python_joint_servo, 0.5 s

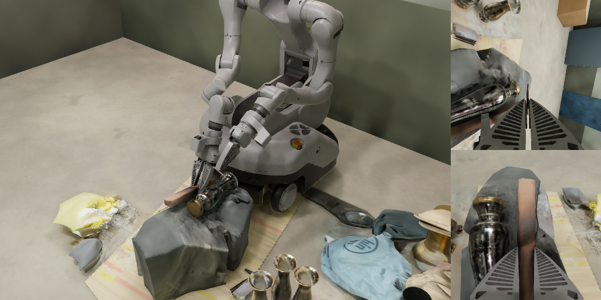R joints -27 17 -25 -72 46 -58 -57, 583 76 312, 48 5 -88, 2 -100 -5, 27. L joints 64 -3 3 -127 -92 -5 58, 579 188 460, 82 -6 -57, 57 11 81, 5. Camera 1588 1107 1470, -62 -55 -56, -66 75 0
right.servo_j([-0.475, 0.290, -0.429, -1.264, 0.803, -1.008, -0.998])
right.gripper.move(0.027)
left.servo_j([1.125, -0.050, 0.056, -2.225, -1.604, -0.087, 1.009])
left.gripper.move(0.005)

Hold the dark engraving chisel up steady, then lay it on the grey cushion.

right.servo_j([-0.474, 0.281, -0.443, -1.237, 0.790, -0.979, -0.969])
right.gripper.move(0.000)
left.gripper.move(0.002)
